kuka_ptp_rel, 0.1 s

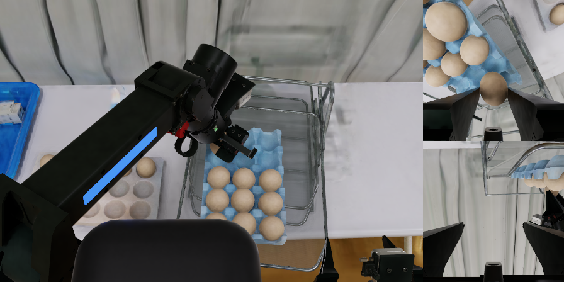R joints 2 4 1 0 1 2, 250 -247 243, 99 2 -12, -2 100 1, 86. L joints -34 128 124 -56 1 7, 458 -51 225, 34 -29 -89, 64 77 0, 40. Camera -7 -5 856, 59 -4 -80, -3 -100 3

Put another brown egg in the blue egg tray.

L: PTP_REL {A1 -0.06, A2 0.08, A3 0.20, A4 -0.21, A5 -0.07, A6 0.14}
L: GRIP(33.1)
